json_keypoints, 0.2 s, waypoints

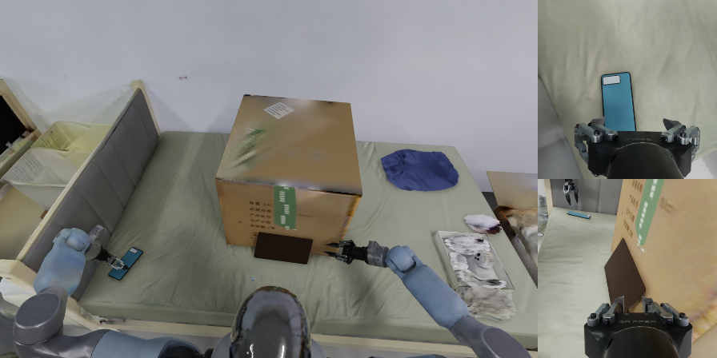R 493 -217 189, 38 76 -54, 93 -30 23, 30. L 415 668 79, 20 -13 -97, -45 -89 2, 98. Camera -90 6 1241, 67 3 -74, 7 -100 2
{"right": {"points": [447.5, -307.3, 253.5, 469.5, -209.3, 183.4, 515.6, -224.2, 194.6]}, "left": {"points": [390.2, 683.0, 195.0, 388.1, 614.7, 80.0, 441.0, 720.4, 77.0]}}

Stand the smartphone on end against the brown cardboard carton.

{"right": {"points": [447.4, -307.5, 253.4, 469.4, -209.4, 183.4, 515.2, -224.1, 194.5]}, "left": {"points": [408.2, 705.0, 144.6, 407.3, 642.5, 26.5, 447.7, 752.8, 26.2]}}
